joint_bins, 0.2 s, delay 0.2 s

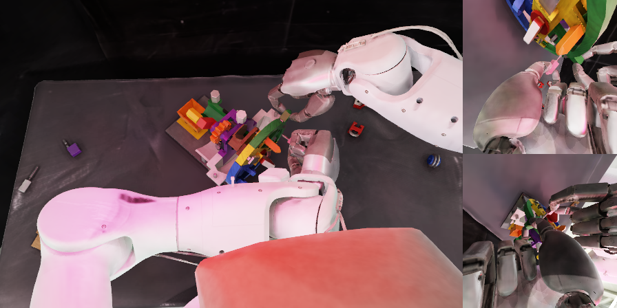R joints 96 -35 -12 77 -104 18 25, 507 -54 189, -8 12 -99, -72 -69 -3, 14, tips -43 -83 196, -42 -104 195, -25 -78 97, -5 -81 91, 14 -87 81. L joints 67 -16 -1 103 -148 52 -39, 442 -70 167, 66 33 -67, 68 -64 36, 9, tips -41 85 192, -42 103 192, -27 76 99, -5 79 94, 13 84 84. Camera 175 75 803, 37 -1 -93, -3 -100 0

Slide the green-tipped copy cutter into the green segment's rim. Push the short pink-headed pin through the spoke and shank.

128 128 128 128 128 128 128 0 128 128 128 128 128 128 128 128 128 128 128 128 128 128 128 139 128 119 128 142 125 123 0 128 128 128 128 128 128 128 128 128 128 128 128 128 128 128
